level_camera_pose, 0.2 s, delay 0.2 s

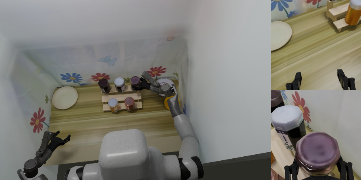R -15 1063 596, -78 42 47, 52 0 86, 70. L -477 1059 226, 26 56 79, 95 0 -31, 72. Camera 1267, -2 89 45, 100 2 0
R496766399422542547552500586070 L381765306526556579595500469072

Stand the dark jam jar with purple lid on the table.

R501764396422542547552500586029
